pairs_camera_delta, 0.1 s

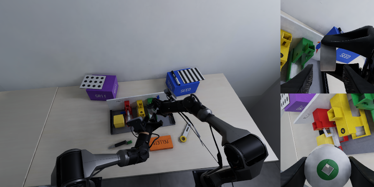R 69 86 782, -71 17 69, 63 58 51, 56. L 53 122 741, 27 -58 77, 77 -36 -54, 43. Camera 874, -3 -62 -79

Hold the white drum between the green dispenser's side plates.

R: grip=-27 | L: position x=+6 y=-4 z=+12 rotation rx=-0.4 ry=+0.1 rz=+0.4 grip=-1
